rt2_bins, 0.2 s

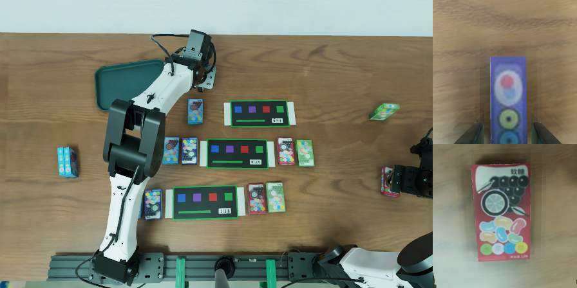R 205 -479 80, 16 -11 -98, -23 -97 7, 80. L 565 68 32, 49 -13 -86, -23 -97 2, 27. Camera 65 32 799, 33 -1 -94, 0 -100 1

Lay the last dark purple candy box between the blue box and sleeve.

0 128 128 128 128 128 128 30 128 128 128 128 128 128 179
